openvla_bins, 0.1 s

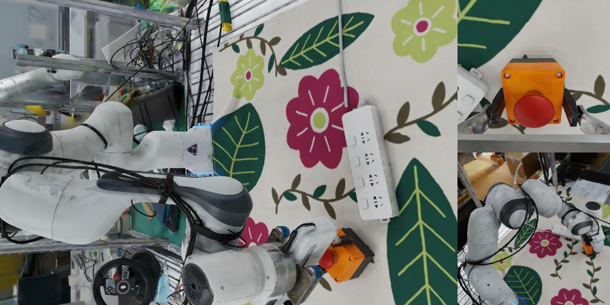R 219 204 780, 83 0 56, -33 81 49, 72. Camera 673, -83 0 -56

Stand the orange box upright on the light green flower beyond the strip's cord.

128 128 128 128 128 128 196
